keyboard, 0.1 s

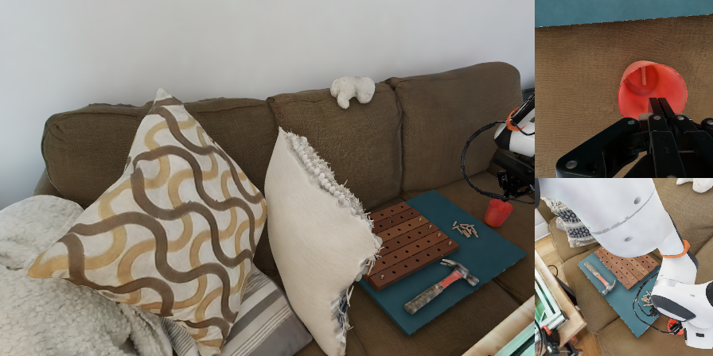R 900 745 919, 0 100 0, -43 0 90, 4. Camera 880, 3 60 80, 100 -5 0

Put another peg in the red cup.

> f6 x4
